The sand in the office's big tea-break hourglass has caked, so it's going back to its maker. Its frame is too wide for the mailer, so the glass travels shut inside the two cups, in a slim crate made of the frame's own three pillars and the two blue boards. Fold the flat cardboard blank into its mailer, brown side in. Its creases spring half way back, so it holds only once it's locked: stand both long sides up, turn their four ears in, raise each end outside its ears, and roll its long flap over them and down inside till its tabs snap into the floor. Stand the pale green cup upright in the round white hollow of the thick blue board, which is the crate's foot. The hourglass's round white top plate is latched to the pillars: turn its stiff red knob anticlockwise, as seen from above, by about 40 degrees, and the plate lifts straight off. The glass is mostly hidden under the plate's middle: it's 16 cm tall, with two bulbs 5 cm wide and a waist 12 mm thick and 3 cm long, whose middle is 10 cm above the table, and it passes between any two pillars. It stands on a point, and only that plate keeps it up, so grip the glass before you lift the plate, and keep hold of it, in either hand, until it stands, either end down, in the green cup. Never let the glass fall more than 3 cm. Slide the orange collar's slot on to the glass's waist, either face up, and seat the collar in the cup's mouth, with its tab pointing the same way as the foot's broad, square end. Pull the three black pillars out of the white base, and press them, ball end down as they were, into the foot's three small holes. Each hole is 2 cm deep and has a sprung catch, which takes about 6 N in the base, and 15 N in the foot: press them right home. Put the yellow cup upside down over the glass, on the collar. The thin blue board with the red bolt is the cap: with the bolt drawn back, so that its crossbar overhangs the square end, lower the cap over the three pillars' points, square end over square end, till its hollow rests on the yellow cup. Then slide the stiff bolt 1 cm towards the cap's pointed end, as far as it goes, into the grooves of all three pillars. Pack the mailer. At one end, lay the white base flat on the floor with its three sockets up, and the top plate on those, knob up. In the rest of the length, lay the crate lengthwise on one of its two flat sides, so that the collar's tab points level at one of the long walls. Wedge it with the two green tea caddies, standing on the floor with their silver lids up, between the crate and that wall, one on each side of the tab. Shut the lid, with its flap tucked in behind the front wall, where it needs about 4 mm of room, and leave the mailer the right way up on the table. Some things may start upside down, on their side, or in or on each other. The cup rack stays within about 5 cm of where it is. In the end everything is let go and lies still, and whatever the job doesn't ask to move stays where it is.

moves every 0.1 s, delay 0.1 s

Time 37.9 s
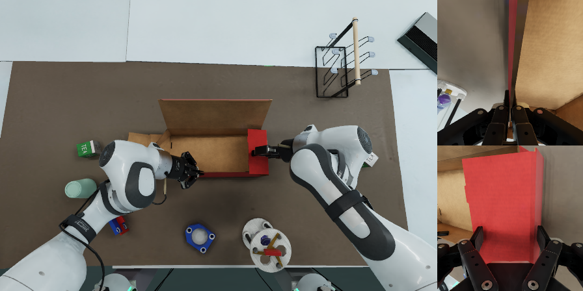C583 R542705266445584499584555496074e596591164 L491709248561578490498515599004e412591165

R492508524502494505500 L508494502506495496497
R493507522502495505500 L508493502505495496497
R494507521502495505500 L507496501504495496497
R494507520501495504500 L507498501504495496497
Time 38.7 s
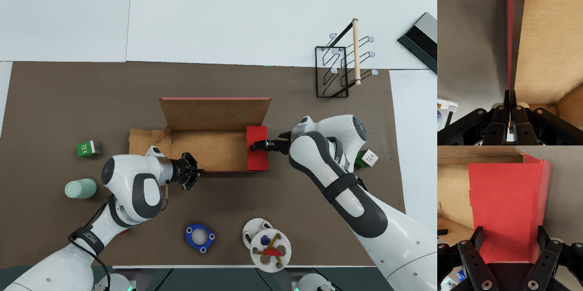C583 R541707271444582497582557503074e596594171 L492710250562578502499499600004e413590163

R495504513500498503500 L506502498497495497497
R496503513500498503500 L506502498496495497497
R496503513501498503500 L506502498496495497497
R496503512501499503500 L506502498496495497497
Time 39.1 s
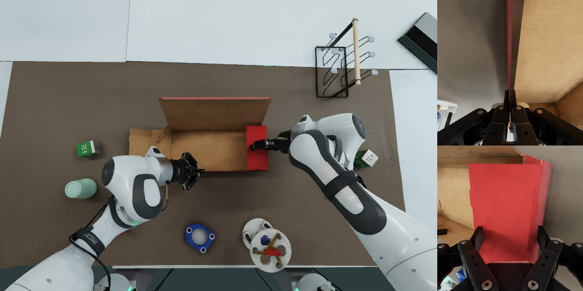C583 R541708272443582496582557504074e596595172 L492710251562578503498498600004e413590163

R496503510 L505502498496496497497
R496502506 L505502497497497497497
R497500502 L505502497497497497497
R498498500 L505502497497498498497
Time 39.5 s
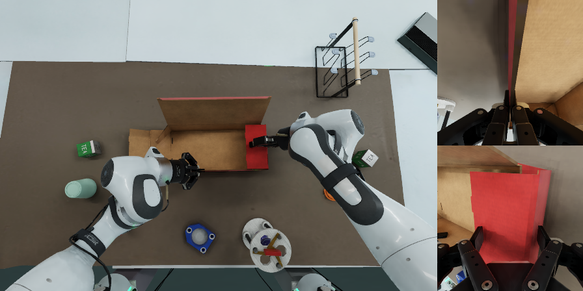C583 R541709275441581496581559505074e595597175 L492710251563578504496499600004e413590163

R499497498 L505502497497498498497
R499497497 L505502496497498498497
R499497497 L505502496497498498497
R499497497 L505502496497498498497
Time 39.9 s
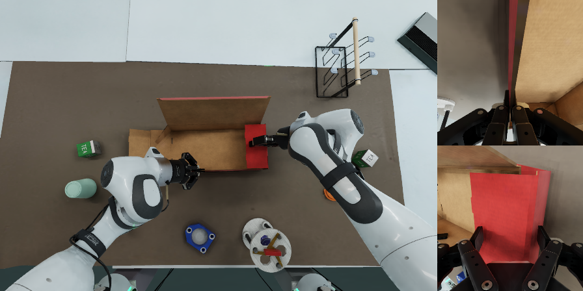C583 R541709275441581496581559505074e595597175 L492710251563578504496499600004e413590163

R499497497 L505502496497498498497
R499497497 L505502496497498498497
R499497497 L505502496497498498497
R499497497 L505502496497498498497
R499497497 L505502496497498498497
R500498497 L505502496497498498497
R501499498 L505502496497498498497
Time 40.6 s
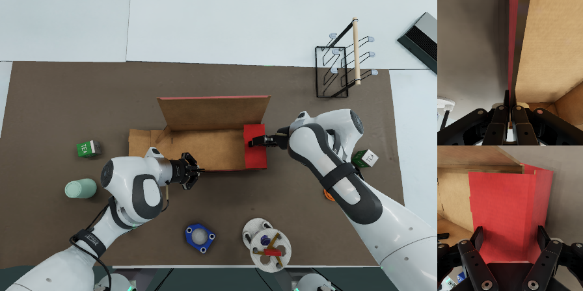C583 R540708275441581496580559505074e595597175 L492710251563578504496499600004e413590163

R502500498 L505502496497498498497
R502501499 L505502496497498498497
R502501499 L505502496497498498497
R502502500 L505502496497498498497
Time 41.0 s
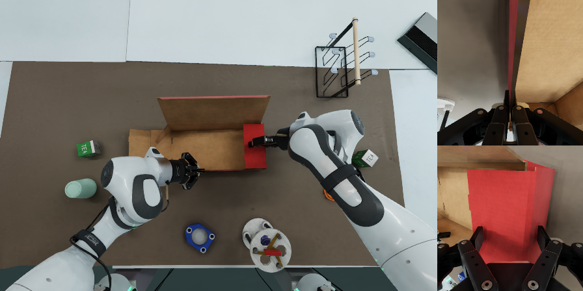C583 R540708274441581496580559505074e595597174 L492710251563578504496499600004e413590163

R502502500 L505502496497498498497
R502502501 L505502496497499498497
R502506498500502491486 L505502496497499498497
R501509496500504483486 L505502496497499498497
R504512496501504476474 L505502496497499498497
